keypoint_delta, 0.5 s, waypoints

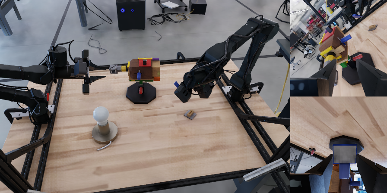R 155 579 672, -44 77 46, -57 16 -80, 33. L -184 532 715, 95 19 23, 5 64 -76, 28. Camera 726, 0 69 73, 100 0 0

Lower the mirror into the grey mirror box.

R502493470466491482506482535 L512490490498504503496519502
